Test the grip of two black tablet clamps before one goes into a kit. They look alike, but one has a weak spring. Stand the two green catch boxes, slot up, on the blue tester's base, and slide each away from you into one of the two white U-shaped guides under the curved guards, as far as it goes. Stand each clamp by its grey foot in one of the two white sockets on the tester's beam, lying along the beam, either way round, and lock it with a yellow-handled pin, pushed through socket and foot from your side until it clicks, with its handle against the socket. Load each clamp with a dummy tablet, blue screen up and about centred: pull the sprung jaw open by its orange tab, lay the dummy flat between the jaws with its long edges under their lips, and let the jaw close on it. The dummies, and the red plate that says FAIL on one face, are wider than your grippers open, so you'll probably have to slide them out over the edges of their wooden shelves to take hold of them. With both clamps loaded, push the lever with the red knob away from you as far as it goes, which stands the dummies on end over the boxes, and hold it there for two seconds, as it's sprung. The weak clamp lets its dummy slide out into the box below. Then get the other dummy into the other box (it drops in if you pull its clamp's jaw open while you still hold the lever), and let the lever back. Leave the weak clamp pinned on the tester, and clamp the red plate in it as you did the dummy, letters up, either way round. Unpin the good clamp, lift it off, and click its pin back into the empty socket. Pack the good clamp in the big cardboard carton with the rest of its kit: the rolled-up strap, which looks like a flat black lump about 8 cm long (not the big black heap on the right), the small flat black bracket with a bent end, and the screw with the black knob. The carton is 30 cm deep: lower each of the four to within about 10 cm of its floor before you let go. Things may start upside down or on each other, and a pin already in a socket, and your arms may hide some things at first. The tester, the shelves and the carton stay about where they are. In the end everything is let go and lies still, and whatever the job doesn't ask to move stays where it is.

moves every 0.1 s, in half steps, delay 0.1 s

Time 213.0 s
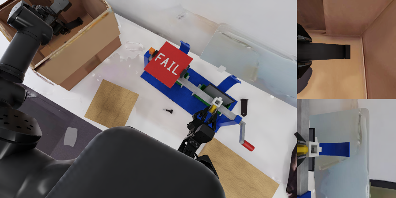C579 R569686279558526577580500440017e566648160 L402713382508592538568523430032e401631282

L497520506
L498516505
L498512505
L498512505
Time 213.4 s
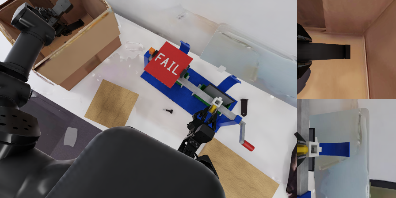C579 R569686279558526577580500440017e566648160 L402717383508593537568522430032e404632284

L497510504
L497510504
L497510504500500500490
L497508504
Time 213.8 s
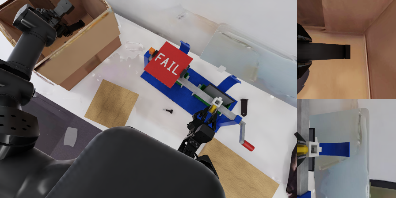C579 R569686279558526577580500440017e566648160 L402719383508593537568522430032e406632285

L496502502
hold
hold
hold
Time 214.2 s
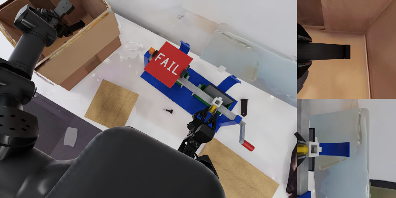C579 R569686279558526577580500440017e566648160 L402720384508593537568522430032e407632286

hold
R501498502500500500518 L498500501500500500523
R501498502500500500518 L498500501500500500523
R500500500500500500515 L500500500500500500517
R494506497
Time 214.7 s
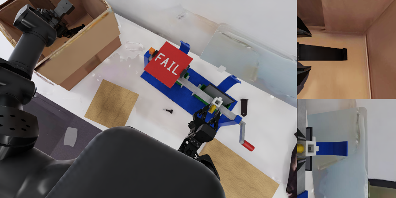C579 R570685280559525577579500439031e567648160 L402720384508593537568522430051e407632286

R494506497
R494508497
R494508497
R481508476 L498472496
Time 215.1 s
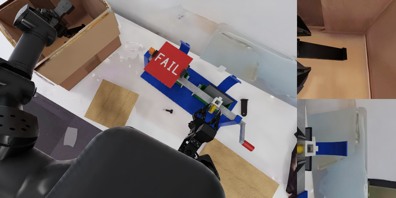C579 R570685280559525577579500439033e566648159 L402720384508593537568522430052e406632285

R467508454 L497442490
R456510442 L494424492505500502500
R467510459 L496450493
R489508454497496504500 L497454490
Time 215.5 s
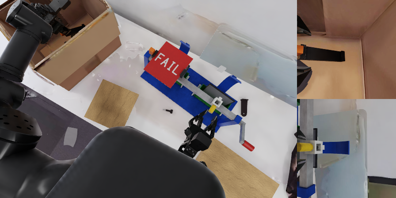C579 R565685273559524577579500439033e566646155 L402709383508592539568523431052e400631281

R508502439497494504500 L493442488
R514504429495492503500 L494424492504502503500
R508504451496494502500e513466461 L496450493
R516506453497494504500e516464462 L497454490503500501500
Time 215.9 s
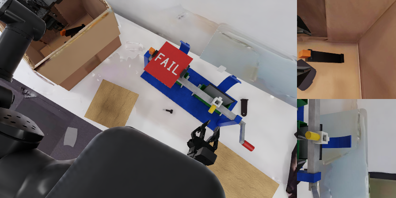C579 R568684263556525579582501442033e572639147 L402697381507591540568525431052e393627278

R528504442497494506500 L495442487
R537506433496492505500 L495424491504500500500
R521506455496494502500 L497448495
R529520469493494504500 L498452492
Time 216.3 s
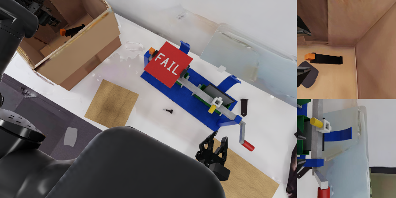C579 R574683252551527582584504446033e579629141 L401684379507590542568526432052e388623275

R544530472494492506500 L496442488501500502500
R557536467493492504500 L495424491
R537528476493494504500 L498452492
R536534490495496503500 L497452495503500501500
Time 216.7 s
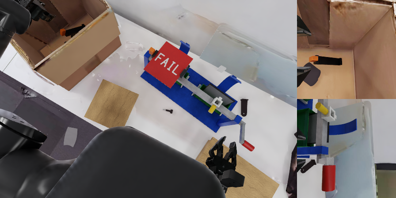C579 R583687248546530583587506450033e584623140 L401674377507590543568527432052e385620274

R545546499494494506500e502500504 L496440488
R558552503494494506500 L497424490505500502500
R538534500495498503500 L497450495
R537536501495498503500 L500454491
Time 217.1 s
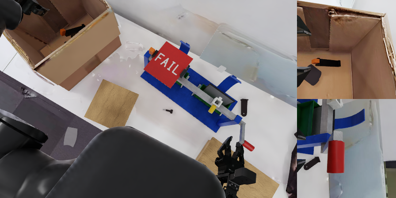C579 R592694249541534585588508454033e586622141 L400662375506589544568529432052e382615273

R545548503494494506500 L499440485501502502500
R558552503493494504500 L502424487
R538534503495496503500 L500452491
R539536504495496503500 L520478478502508499500e495506487
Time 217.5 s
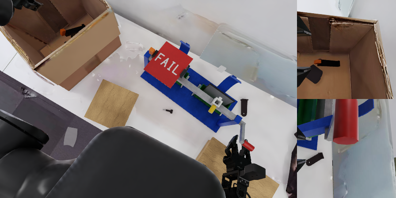C579 R601701251537537585590509457033e588624144 L401650373507589545567529432052e379612272

R544548506494494506500 L542496460500514496500e496518475
R556552507491496505500 L553500451499516494500
R536536504495496503500 L533498469498510496500
R533534514492494502500 L533506469498512496500
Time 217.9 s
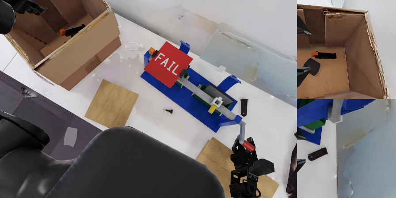C579 R610708253532541586591511461033e588627148 L409648366513589544562528426052e378613269

R535548524488488502500 L546512458497516495500
R544548531488486499500 L555514450495518496500
R528536519491492500500 L536508470499512498500
R519534526488490499509 L536510470498512496500
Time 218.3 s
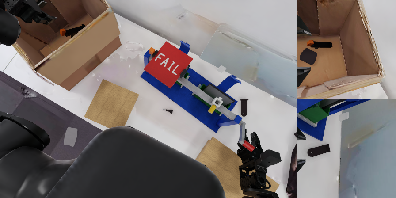C579 R618715258525546585594509468033e590630154 L417650358520589541554525420052e378616265

R514542540483484498509 L546512460497514495500
R522540550484482495506e500528552 L556514452497518495500
R513528534489488497500e496522536 L539510466498512496500
R515528533489490497507 L539512466496512497500
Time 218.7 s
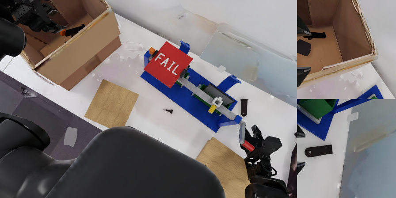C579 R621722267516554583597505478042e591634162 L426652351526589538547523415052e378618261

R514538540485484497507 L549514456495516496500
R518538551484482495505 L559518449495518496500
R513526534489488497500 L539514466498512496500
R505512513 L539512466497512495500e506516486
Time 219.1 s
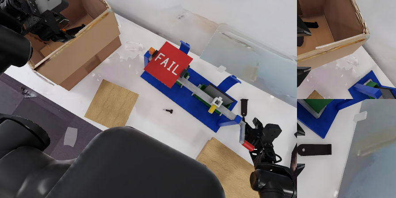C579 R625727275510560579599500488048e591637172 L436654343532589534539520410053e378620259

R497512495 L549514456497516495500
R491512491 L557516449497520495500
R491512491 L539510466496512497500
R492512493 L539512466496512497500
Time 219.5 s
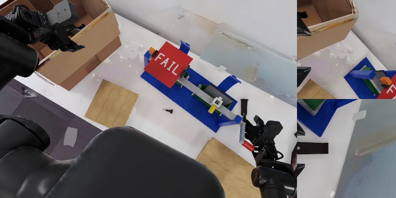C579 R626727277509560579599500489049e591637174 L445656335538588528530517406053e379623256

R493514490 L548514459497516495500
R493512490 L558516451497518495500
R495512491 L539512466496512497500
R494512492 L539516466496512497500
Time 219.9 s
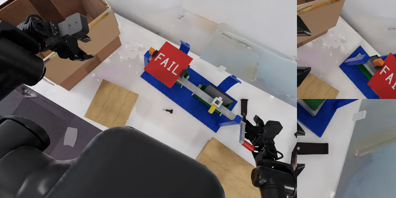C579 R626727277509560579599500489049e591637174 L454658327543587523521515403053e380624255

R494512492 L548524463497514495500
R494512492 L560528455496516493500
R494512492 L540520468498510496500
R494512492 L538524473498510496500
